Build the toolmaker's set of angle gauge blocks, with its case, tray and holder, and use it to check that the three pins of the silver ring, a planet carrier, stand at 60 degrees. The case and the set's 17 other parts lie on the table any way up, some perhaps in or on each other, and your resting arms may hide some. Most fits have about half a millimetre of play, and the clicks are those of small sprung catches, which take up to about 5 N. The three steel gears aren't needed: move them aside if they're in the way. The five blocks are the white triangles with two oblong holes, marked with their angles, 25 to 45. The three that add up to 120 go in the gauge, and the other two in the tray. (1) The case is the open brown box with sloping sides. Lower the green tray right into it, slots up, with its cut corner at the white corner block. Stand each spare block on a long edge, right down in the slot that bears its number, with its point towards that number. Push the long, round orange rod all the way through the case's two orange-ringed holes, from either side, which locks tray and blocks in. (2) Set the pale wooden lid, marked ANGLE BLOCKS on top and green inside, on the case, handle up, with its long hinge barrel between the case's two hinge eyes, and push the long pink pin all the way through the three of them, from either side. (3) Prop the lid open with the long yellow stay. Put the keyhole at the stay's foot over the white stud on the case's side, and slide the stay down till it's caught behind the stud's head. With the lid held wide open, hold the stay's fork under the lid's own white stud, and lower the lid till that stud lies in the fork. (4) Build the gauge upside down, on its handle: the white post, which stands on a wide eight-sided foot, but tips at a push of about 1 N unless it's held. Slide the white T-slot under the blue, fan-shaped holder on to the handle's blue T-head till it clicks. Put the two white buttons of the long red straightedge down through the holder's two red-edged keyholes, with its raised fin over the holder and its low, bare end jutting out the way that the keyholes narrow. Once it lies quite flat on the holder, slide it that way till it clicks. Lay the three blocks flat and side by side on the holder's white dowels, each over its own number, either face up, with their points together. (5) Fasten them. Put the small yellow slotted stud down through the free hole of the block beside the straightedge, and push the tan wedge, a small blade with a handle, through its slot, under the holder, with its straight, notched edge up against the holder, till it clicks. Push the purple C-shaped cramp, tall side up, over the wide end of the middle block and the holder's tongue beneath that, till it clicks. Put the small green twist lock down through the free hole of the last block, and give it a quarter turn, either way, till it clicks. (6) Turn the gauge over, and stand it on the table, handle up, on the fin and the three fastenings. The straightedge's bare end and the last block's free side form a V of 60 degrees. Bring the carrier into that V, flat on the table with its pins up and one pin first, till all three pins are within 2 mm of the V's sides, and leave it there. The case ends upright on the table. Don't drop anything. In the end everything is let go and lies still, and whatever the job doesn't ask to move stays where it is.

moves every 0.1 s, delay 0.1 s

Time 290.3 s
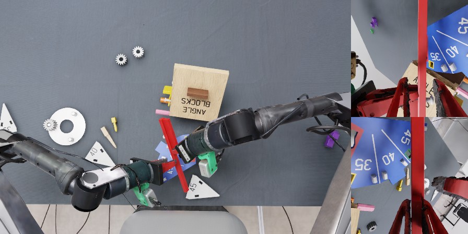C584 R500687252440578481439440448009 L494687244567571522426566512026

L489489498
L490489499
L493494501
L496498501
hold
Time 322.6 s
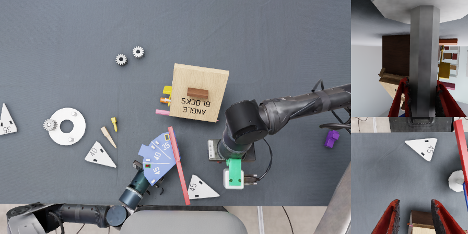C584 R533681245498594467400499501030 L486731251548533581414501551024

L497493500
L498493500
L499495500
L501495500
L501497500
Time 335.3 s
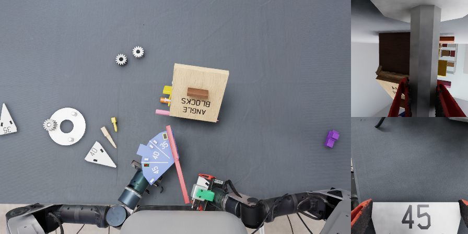C584 R519745218439577519531500595085 L486731252548531582414501550024

R510493499
R511490499
R513488500
R511491500
R511491502
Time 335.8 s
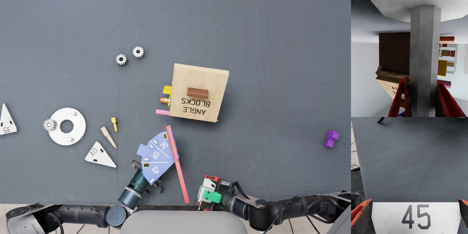C584 R524742217439577519531500595085 L486731252548531582414501550024

R512489501
R514488501
R511491501
R506495501
R501496500
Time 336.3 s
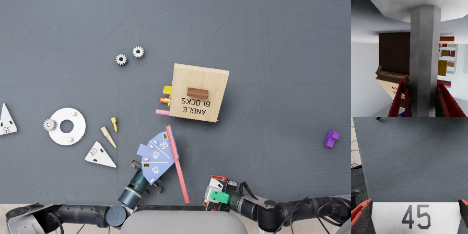C584 R529739217439577519531500595085 L486731252548531582414501550024

R499496500
R499496500
R499496500
R499497500
hold
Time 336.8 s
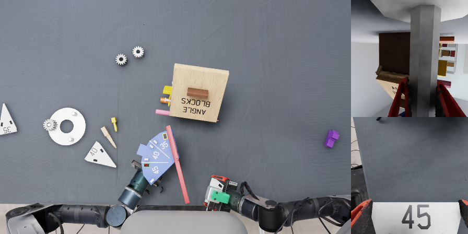C584 R529739217439577519531500595085 L486731252548531582414501550024

hold
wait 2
R498496509504499501490
R491486533513499504490
R483470564524498508490
R478452586534497510490
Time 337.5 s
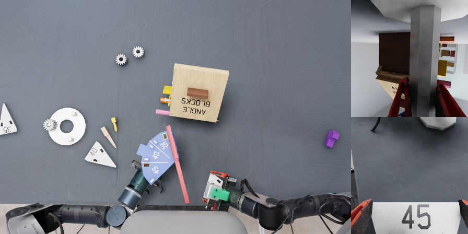C584 R525733228434569529529489595085 L486731252548531582414501550024

R475434596540496510490
R474421589542494510490
R476418575540493508490
R482428555533494506490
R488450534522496503490
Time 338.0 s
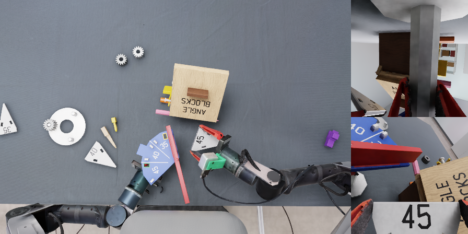C584 R515699264421530554527438574085 L486731252548531582414501550024

R494477516510498501490
R498493507503500500490
R500499504
R499500502
R499500502
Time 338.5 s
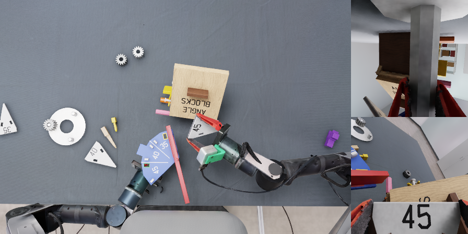C584 R513693268420525555526433569085 L486731252548531582414501550024

R499501502
hold
hold
R495499501500499500490
R480495500498495501490
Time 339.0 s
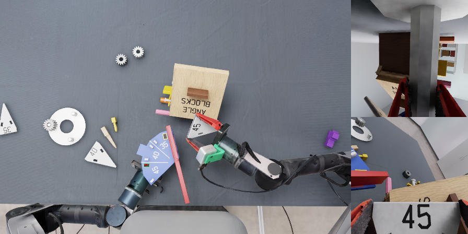C584 R513693268420525555526433569085 L486731252548531582414501550024

R458489497496491501490
R439480491496486501490
R424472481496481501490
R420468472497479499490
R424467464498478497490
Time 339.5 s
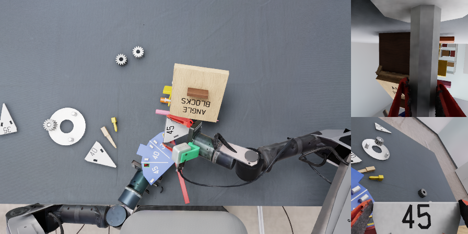C584 R487688264411532533509441580085 L486731252548531582414501550024

R434470459499479496490
R449477463500483496490
R467484474501489497490
R484491487502495499490
R495497497
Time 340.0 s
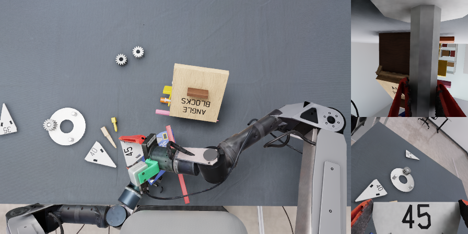C584 R466679249408538511486443581085 L486731252548531582414501550024

hold
hold
hold
R500503500499500499490
R500510498496500496490
R501519494491500491490
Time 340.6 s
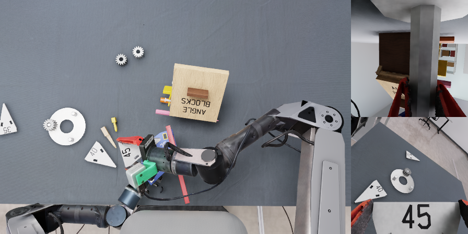C584 R467681250409541511485445582085 L486731252548531582414501550024

R501526489488499487490
R502529483486498485490
R503530479484497484490
R505529476484496483490
R507525474484496483490
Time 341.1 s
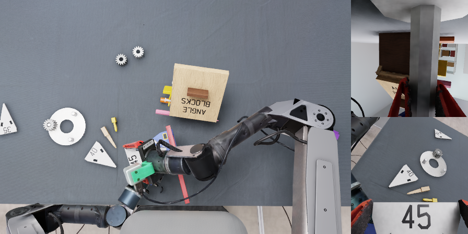C584 R470696242424565495471474592085 L486731252548531582414501550024

R508520473485496485490
R507515475487496487490
R506510480490497490490
R503505486494498494490
R500502493497499498490
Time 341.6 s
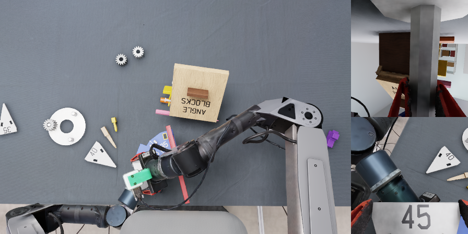C584 R473703232439576477464499593085 L486731252548531582414501550024

R499501497
hold
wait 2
R500502499
R500504500
R500505500
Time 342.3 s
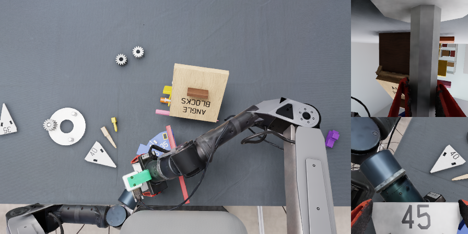C584 R473704232440576476464500593085 L486731252548531582414501550024

R500505500
R500504500
R500504501
R500504501500500499490
R500503501
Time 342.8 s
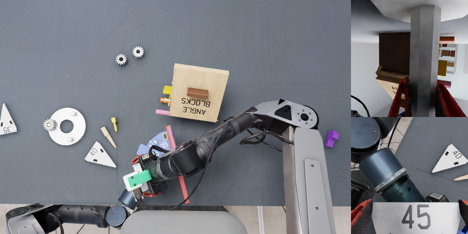C584 R473706232440576476463501593085 L486731252548531582414501550024

R500503501
R500503500
R500503500
R500503500
R500503500
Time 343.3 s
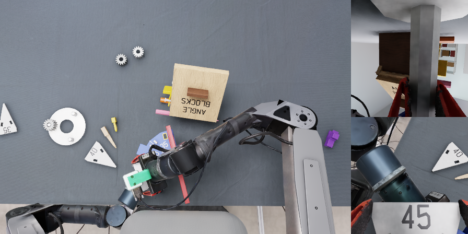C584 R473707232441577476463501593085 L486731252548531582414501550024

R500502500
R501502501
R501503501
R501503502
R501503502
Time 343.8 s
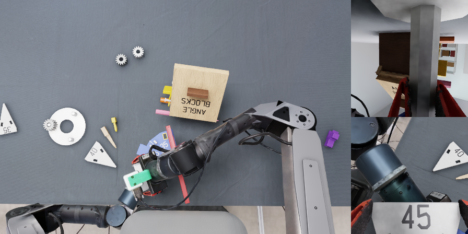C584 R473708231441577475463501593085 L486731252548531582414501550024

R501503501
R500503501
R500503500
R500502500
hold
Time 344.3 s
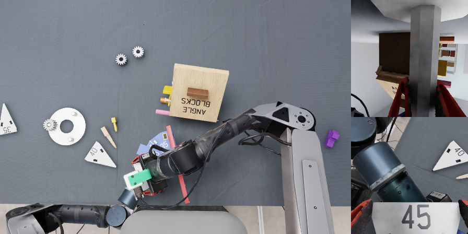C584 R473709232441577475463501593085 L486731252548531582414501550024

hold
hold
R501500500500500500514
R501500500500500500514
R501500500500500500512
hold
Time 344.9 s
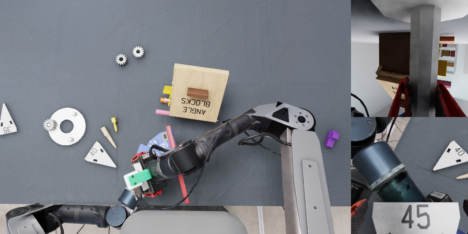C584 R473709232441577476463501593097 L486731252548531582414501550024

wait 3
R502496500
R505492500
R507491502
R507490503
R508489504
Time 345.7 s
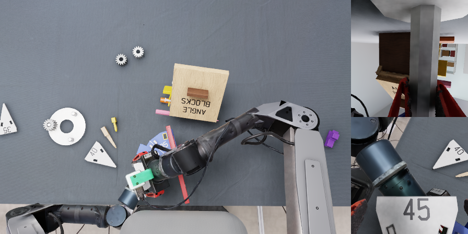C584 R475707232441577476463501593098 L486731252548531582414501550024

R509487505
R509487506
R508488506
R505492503
R502496502
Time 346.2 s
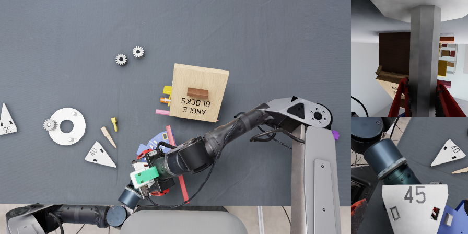C584 R479702234441577476463501593098 L486731252548531582414501550024

hold
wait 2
L500500500500499500525
L500500500500499500525
L500497501501500500520
L502490503503501499500
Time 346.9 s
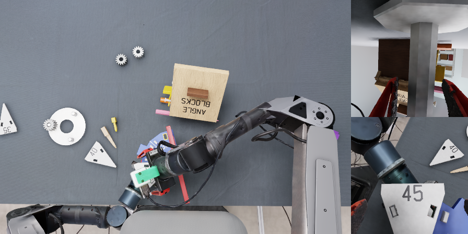C584 R479702234441577476463501593098 L485734251547534582413502549047

L501492503
L502494502
L501496501
L498495497
L496494493
